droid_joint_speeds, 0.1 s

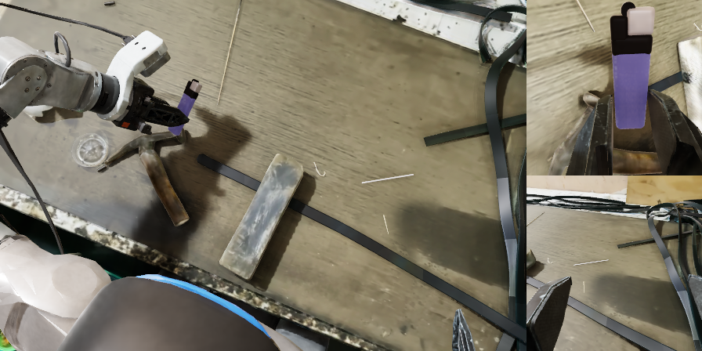R joints 17 -14 -71 -38 21 46 83, 164 -280 150, 89 39 -24, 39 -92 -6, 82. L joints -49 92 -45 -3 -104 59 -19, 258 185 76, 26 -57 -78, -32 -81 49, 22. Camera 111 -12 675, 19 8 -98, 39 -92 0

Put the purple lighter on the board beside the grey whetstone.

[0.00, 0.00, 0.00, 0.00, 0.00, 0.00, 0.00, 0.00, 0.55, 0.11, 0.01, -0.38, 0.22, -1.04, -0.56, 1.00]
